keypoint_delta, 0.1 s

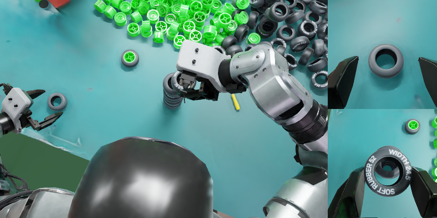R 42 517 167, -61 78 12, 27 6 96, 46. L -292 683 161, 62 58 53, 66 -1 -75, 72. Camera 722, 0 98 21, 100 0 0

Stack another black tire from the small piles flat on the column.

R487506507502500510497499490 L506516504502501498494500504
